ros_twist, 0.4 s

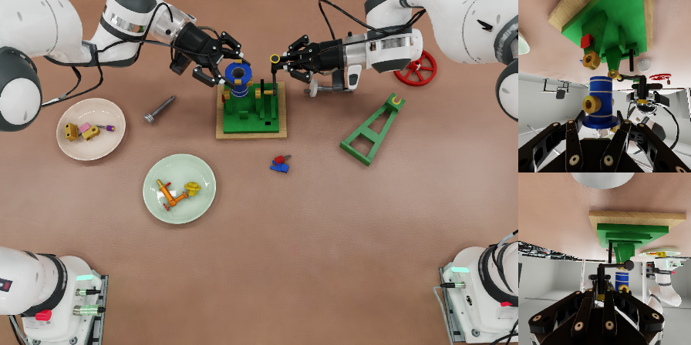R 548 -34 152, 3 97 -23, -100 1 -7, 17. L 481 64 202, -51 -81 -28, 85 -53 -3, 68. Camera -66 13 1039, 33 1 -94, -2 -100 -2

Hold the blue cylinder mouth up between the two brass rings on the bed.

right_twist: {linear: {x: 0.000, y: 0.000, z: 0.000}, angular: {x: 0.00, y: 0.00, z: 0.00}}
right_gripper: {position: 0.000}
left_twist: {linear: {x: -0.001, y: -0.001, z: 0.001}, angular: {x: -0.01, y: 0.00, z: 0.01}}
left_gripper: {position: 0.028}
